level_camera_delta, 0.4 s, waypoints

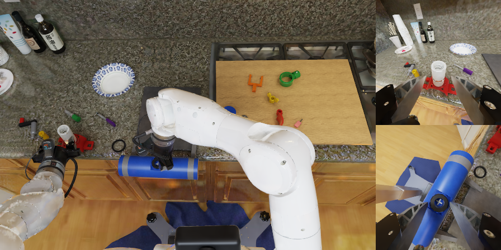R -160 904 365, -24 97 -11, -43 -1 90, 47. L -507 892 457, -22 47 86, 98 10 19, 59. Camera 1031, -6 87 49, 100 7 0

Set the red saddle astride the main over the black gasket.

R503488501500500500499 L500500500500500500501
